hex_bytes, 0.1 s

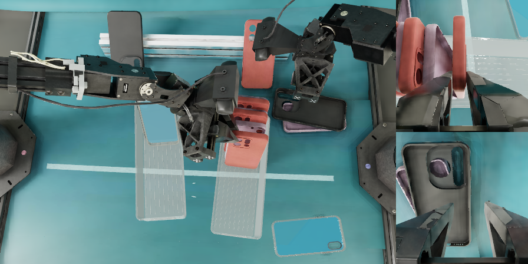R 211 694 322, 2 100 -1, 23 1 97, 29. L 54 637 182, 69 69 -21, -13 -17 -98, 11. Camera 790, -2 96 28, 100 2 0

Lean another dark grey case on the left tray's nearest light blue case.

7F780182B8037FD7F5931800800800800800800FFF
